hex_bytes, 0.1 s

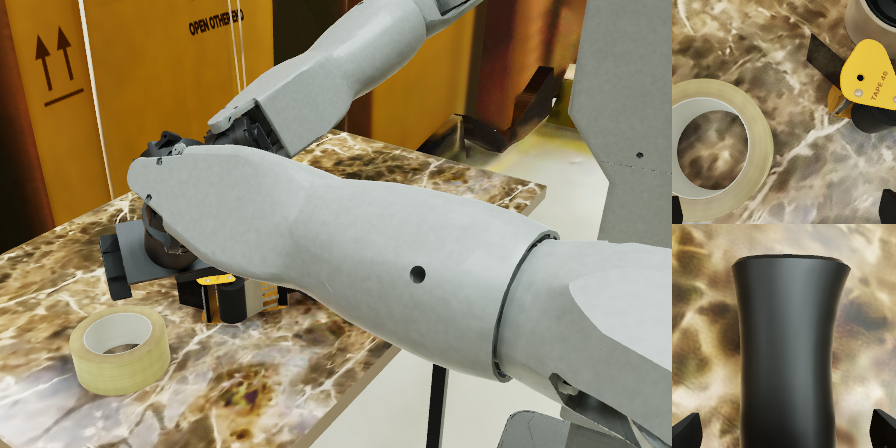R -30 533 782, 45 89 -3, -6 0 -100, 75. L -186 435 640, -25 81 54, 92 2 40, 89. Camera 569, 0 50 87, 100 1 0

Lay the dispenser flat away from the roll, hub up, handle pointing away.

8008008008008008009D97F48238257C97F47F3000
